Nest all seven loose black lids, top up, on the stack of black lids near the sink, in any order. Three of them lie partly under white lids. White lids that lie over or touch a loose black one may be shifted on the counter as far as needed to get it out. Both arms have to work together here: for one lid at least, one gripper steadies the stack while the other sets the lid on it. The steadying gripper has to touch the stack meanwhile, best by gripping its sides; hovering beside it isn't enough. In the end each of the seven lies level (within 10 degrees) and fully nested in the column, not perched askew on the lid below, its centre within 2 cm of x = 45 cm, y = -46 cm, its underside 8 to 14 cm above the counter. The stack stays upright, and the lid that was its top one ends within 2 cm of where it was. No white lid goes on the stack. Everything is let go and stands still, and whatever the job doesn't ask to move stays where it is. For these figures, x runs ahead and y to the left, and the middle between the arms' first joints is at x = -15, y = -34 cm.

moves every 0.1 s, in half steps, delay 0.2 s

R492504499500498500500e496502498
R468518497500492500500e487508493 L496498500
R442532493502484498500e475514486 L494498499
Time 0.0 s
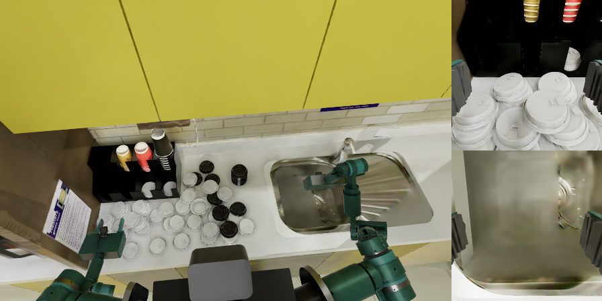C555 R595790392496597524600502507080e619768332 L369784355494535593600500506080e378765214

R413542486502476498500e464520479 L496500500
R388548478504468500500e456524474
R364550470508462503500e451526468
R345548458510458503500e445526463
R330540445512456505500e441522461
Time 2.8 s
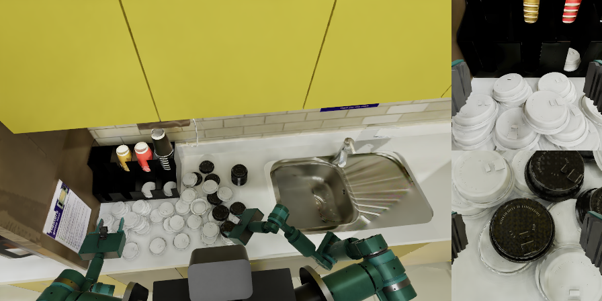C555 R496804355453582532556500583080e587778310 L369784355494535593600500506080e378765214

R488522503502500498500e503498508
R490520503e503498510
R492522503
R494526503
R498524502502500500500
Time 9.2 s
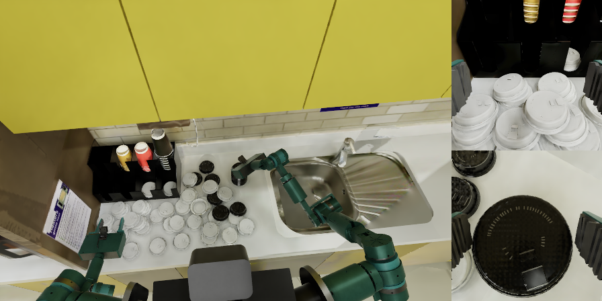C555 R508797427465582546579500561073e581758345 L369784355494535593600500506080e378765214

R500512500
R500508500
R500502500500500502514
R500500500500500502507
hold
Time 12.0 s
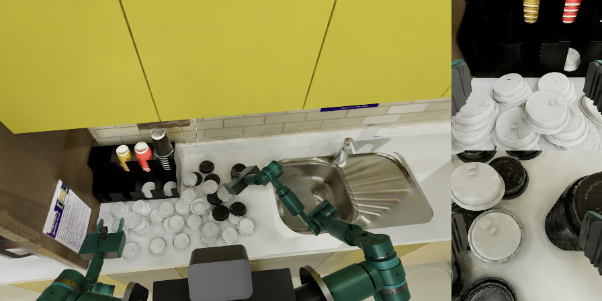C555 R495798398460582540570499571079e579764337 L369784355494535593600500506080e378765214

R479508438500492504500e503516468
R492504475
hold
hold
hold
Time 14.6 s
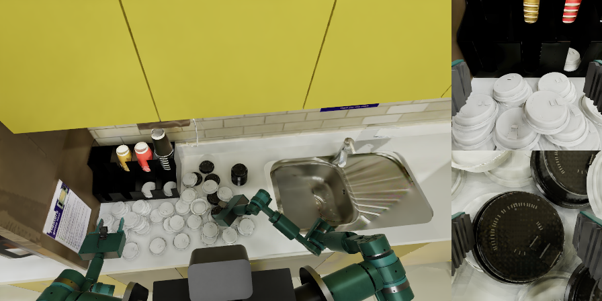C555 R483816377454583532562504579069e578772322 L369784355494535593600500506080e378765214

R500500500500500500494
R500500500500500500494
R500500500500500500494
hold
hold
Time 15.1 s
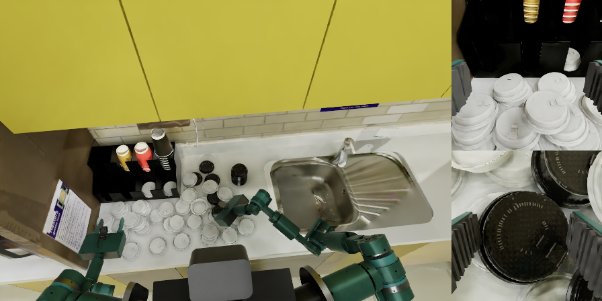C555 R483816377454583532562504579059e578772322 L369784355494535593600500506080e378765214

hold
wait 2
R500488500
R500476500
R500474500
R500482502
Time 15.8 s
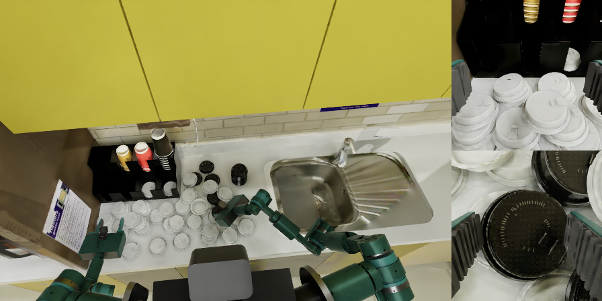C555 R483815376454583532561504579057e578772322 L369784355494535593600500506080e378765214

R502482502
R504476504
R501482506
R503484510
R507480515
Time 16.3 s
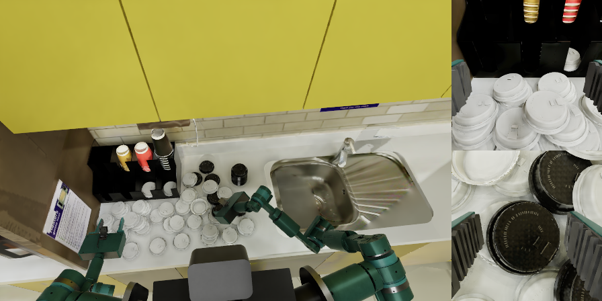C555 R483809377454583532561504579057e577771324 L369784355494535593600500506080e378765214

R507480515
R503490508
hold
hold
hold
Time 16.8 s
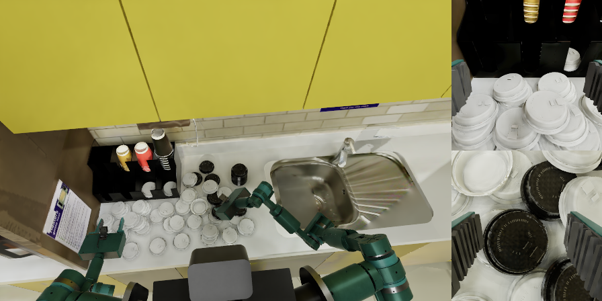C555 R484805380454583532562504579057e577770327 L369784355494535593600500506080e378765214

R500512498495500506523
R498524498491500511523
R496526498489500513514
R498522498489500511500
R498522500489502511500
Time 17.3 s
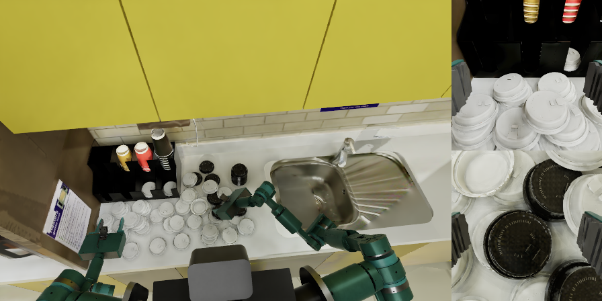C555 R484807380449581529561511579078e579771326 L369784355494535593600500506080e378765214

R498526500489502513500
R500522498491500511500
R498518496491500511500
R496522496489500513500
R498520498493500507500
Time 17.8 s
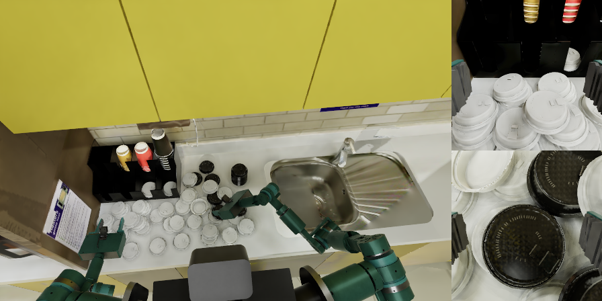C555 R483813380440577521559525577079e583773324 L369784355494535593600500506080e378765214

R498512498
R498508498
R498506498
R498502498500500500495
R500500500500500500495
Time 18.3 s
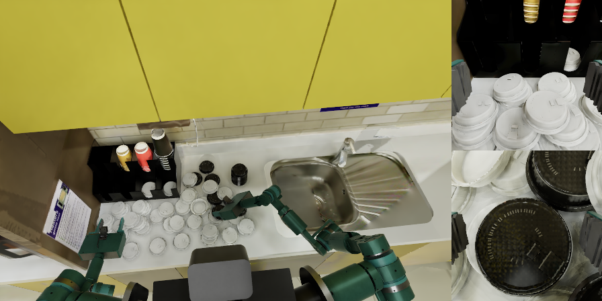C555 R483817379437575519558530575079e585774323 L369784355494535593600500506080e378765214

R500500500500500500494
R500500500500500500494
R500500500500500500494
R500500500500500500494
R500500500500500500494
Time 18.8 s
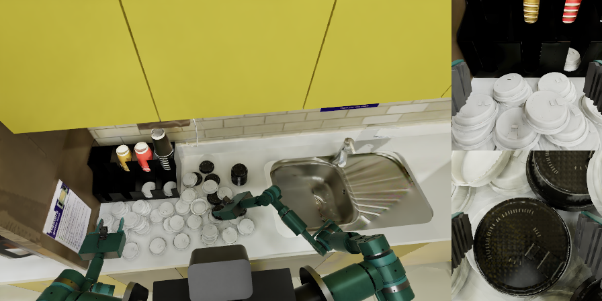C555 R483817379437575519558530575071e585774323 L369784355494535593600500506080e378765214

R500500500500500500495
R500500500500500500507
R500488502
R502476502
R504474504
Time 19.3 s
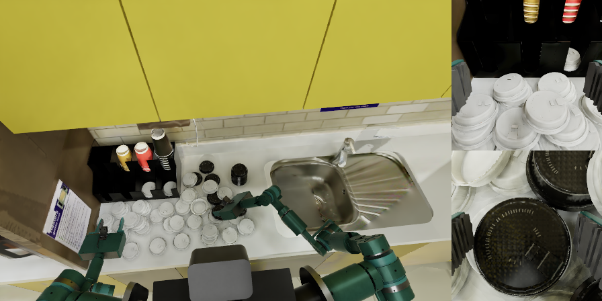C555 R483817379437575518558530575070e585774323 L369784355494535593600500506080e378765214

R502482504
R500482500
R500476498
R500472500
R498472500
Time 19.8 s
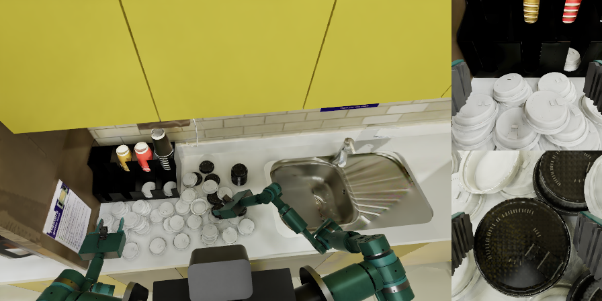C555 R483811379437575518558531575070e584773324 L369784355494535593600500506080e378765214

R498472500
R498472498
R498472498
R500482500
R500494502
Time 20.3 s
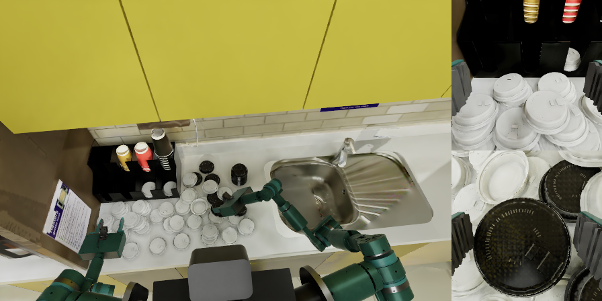C555 R483804378437576518558530575070e583772326 L369784355494535593600500506080e378765214

hold
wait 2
R513494531505504494500e497492516
R544474610514514483500e489466553
R582440686520524474500e484436589
R608406714523530472500e485416603
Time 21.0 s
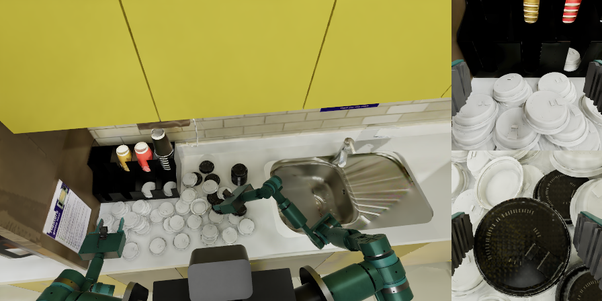C555 R485801385440577522561526575070e582769330 L369784355494535593600500506080e378765214

R608392690520530476500e490414593
R574418619513520485500e493438560
R528462545507508495500e498474524
R505494507
hold
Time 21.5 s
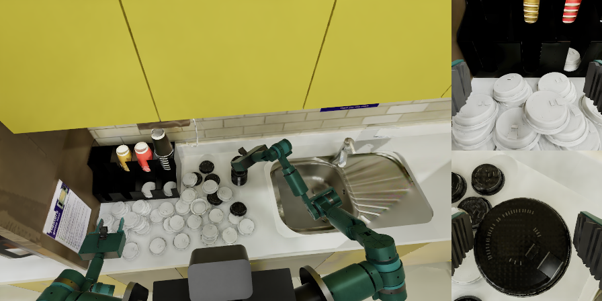C555 R508780427463581546579501561070e579752350 L369784355494535593600500506080e378765214

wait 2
R500512500
R498524500
R498530500
R500528498
R500522498
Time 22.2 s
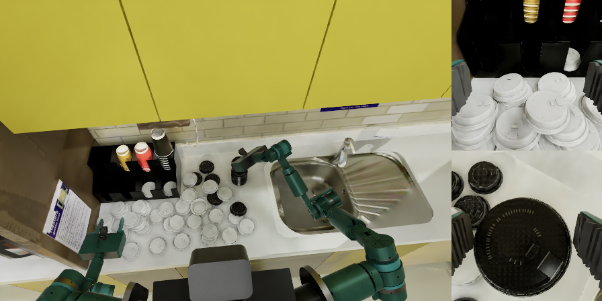C555 R508783428464581546579501561070e580753350 L369784355494535593600500506080e378765214

R500524500
R500528500
R500528498
R500528498
R500524498
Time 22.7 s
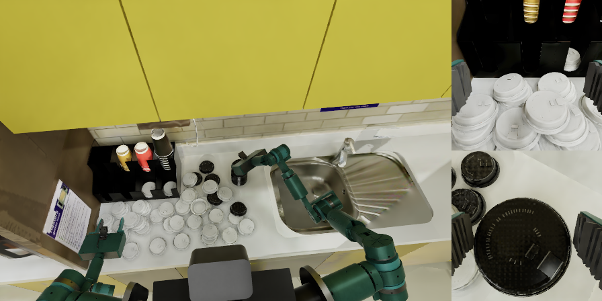C555 R508790428464581546579501561070e581755348 L369784355494535593600500506080e378765214

R500518500
R500516500
R500516500
R500518500
R500512500
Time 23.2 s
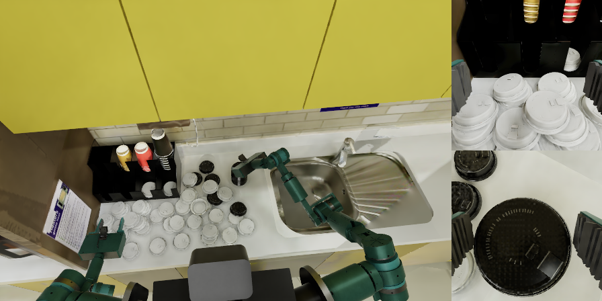C555 R508795427464581546579501561070e581757346 L369784355494535593600500506080e378765214

R500508498
R500502500500500500514
R500502500500500500510
R500500500500500500505
hold
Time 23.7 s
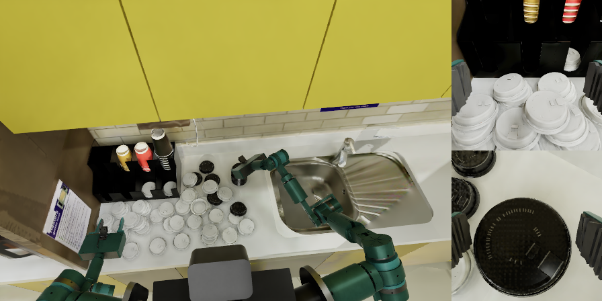C555 R508797427464581546579501561077e581758345 L369784355494535593600500506080e378765214

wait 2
R500490500
R502476502
R502480502
R500480500
R500476496
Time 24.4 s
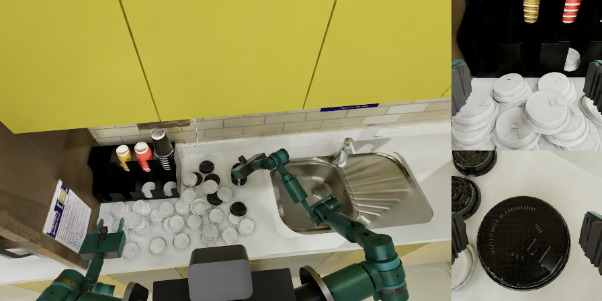C555 R508796427464582545579501561079e581757346 L369784355494535593600500506080e378765214

R501474494
R501474490
R501476486
R499478484
R501486490
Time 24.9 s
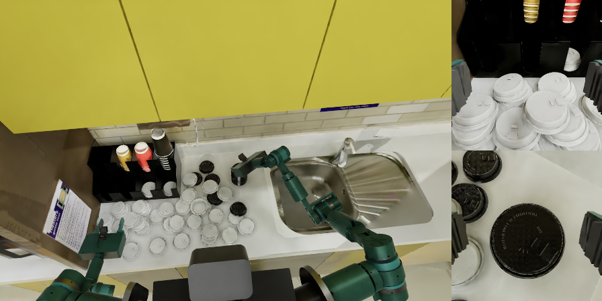C555 R508789425464582545579501561079e581756347 L369784355494535593600500506080e378765214

R500494496
R500500500
hold
hold
R498512476496498502500e507510491
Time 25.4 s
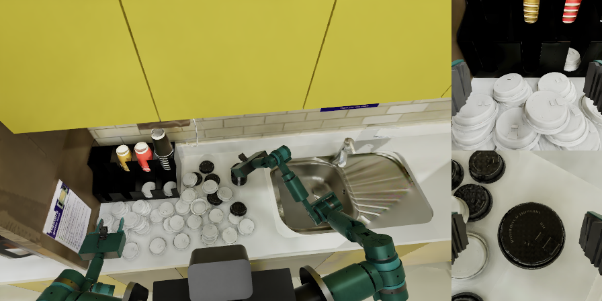C555 R508787423464582545579501561079e582757346 L369784355494535593600500506080e378765214

R495540415485494507500e521538466
R495564349475488510500e536564435
R501574311469484509500e543570418
R504562316471486509500e543562418
R507538376481490506500e531540443
R504514452494496501500e512514477
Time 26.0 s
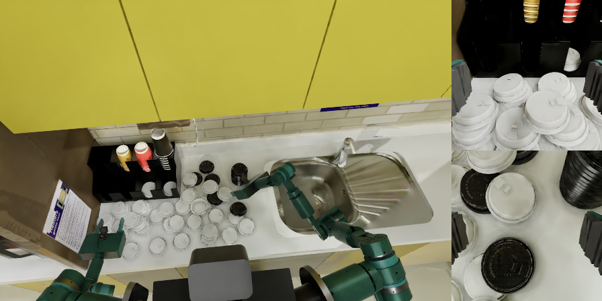C555 R507798391454585526573518566079e588767335 L369784355494535593600500506080e378765214

R501504492
hold
hold
hold
R498510504
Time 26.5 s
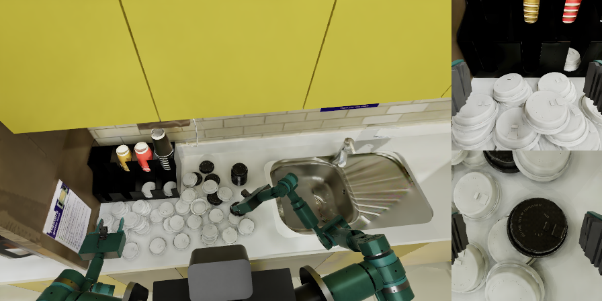C555 R508802379452586520570523567079e591772328 L369784355494535593600500506080e378765214

R493522509
R491524509
R491522509
R493524509500500498500
R495526508
R495526506
